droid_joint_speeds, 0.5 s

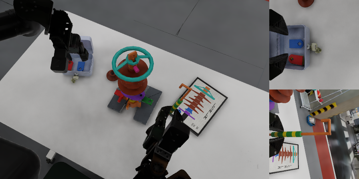R joints -30 -67 59 -138 -82 -3 -59, 477 -166 223, 89 12 -44, 2 -98 -22, 12. L joints -76 43 -84 -68 -33 -35 -67, 554 277 79, 16 8 -98, -43 90 0, 44. Camera 157 -213 954, 40 22 -89, 49 -87 0

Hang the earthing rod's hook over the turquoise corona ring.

[-0.07, 0.27, 0.11, 0.20, 0.69, 0.16, 0.26, 1.00, 0.00, 0.00, 0.00, 0.00, 0.00, 0.00, 0.00, 0.53]
